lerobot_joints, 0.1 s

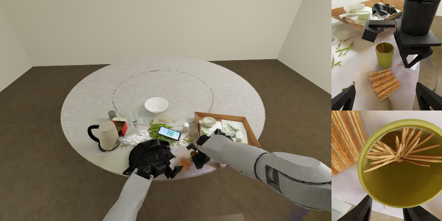R joints -61 -18 100 40 -66 -54 15, 688 -143 20, 3 1 -100, 61 -79 1, 37. L joints 16 10 -23 -62 4 -2 39, 662 -5 95, 53 -79 -31, -83 -55 0, 76. Torso joints -166. Base. Camera 154 60 877, 77 -1 -64, -1 -100 0
{"right_j1.pos": -61.1, "right_j2.pos": -18.0, "right_j3.pos": 100.1, "right_j4.pos": 40.5, "right_j5.pos": -65.7, "right_j6.pos": -53.6, "right_j7.pos": 15.2, "right_grip.pos": 41, "left_j1.pos": 15.8, "left_j2.pos": 9.9, "left_j3.pos": -23.0, "left_j4.pos": -61.9, "left_j5.pos": 3.5, "left_j6.pos": -2.3, "left_j7.pos": 38.6, "left_grip.pos": 84, "t1.pos": -166.1, "forward.pos": 0.0, "left.pos": 0.0, "turn_left.pos": 0.0}

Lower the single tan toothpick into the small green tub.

{"right_j1.pos": -60.2, "right_j2.pos": -17.9, "right_j3.pos": 98.3, "right_j4.pos": 40.5, "right_j5.pos": -64.0, "right_j6.pos": -53.9, "right_j7.pos": 15.5, "right_grip.pos": 43, "left_j1.pos": 15.8, "left_j2.pos": 9.9, "left_j3.pos": -23.0, "left_j4.pos": -61.9, "left_j5.pos": 3.5, "left_j6.pos": -2.3, "left_j7.pos": 38.6, "left_grip.pos": 84, "t1.pos": -166.1, "forward.pos": -0.2, "left.pos": 0.0, "turn_left.pos": 0.0}
